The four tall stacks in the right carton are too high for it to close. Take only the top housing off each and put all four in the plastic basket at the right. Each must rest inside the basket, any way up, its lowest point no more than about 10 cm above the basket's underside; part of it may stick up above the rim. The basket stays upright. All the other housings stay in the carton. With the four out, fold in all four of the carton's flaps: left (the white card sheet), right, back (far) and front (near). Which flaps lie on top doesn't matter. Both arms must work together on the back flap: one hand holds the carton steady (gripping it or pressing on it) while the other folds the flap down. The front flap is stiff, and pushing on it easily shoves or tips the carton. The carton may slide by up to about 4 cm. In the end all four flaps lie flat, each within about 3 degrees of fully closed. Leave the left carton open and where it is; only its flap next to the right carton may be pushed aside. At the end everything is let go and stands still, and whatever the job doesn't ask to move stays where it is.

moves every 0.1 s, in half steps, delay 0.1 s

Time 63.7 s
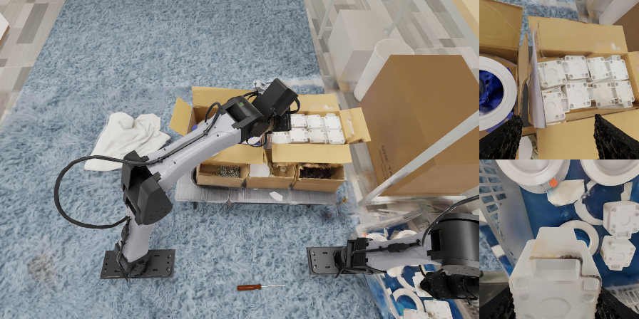C562 R646713255495600502600505499053 L530652368535573559593466487061

R526502485496492489490 L512496512506494499500
R516496489497494492490 L508490511506494499500
R510496490497496494490 L506496509506494499500
R508496490 L505502507504496501500
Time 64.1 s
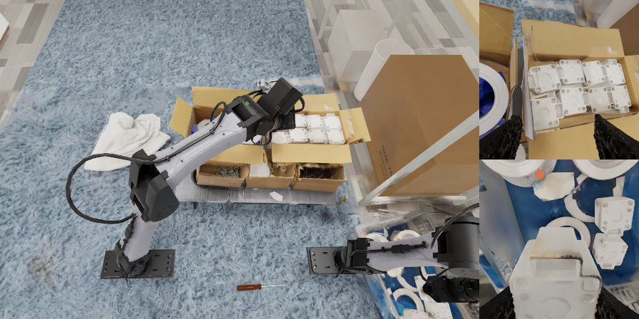C562 R648714254498600501600502500053 L531651368535572560593465487061

R506496491 L505504505
R506496491 L505504507
R505496493 L505504507
R505496493 L505504507
R504496491 L505504507
R504496491 L505504507
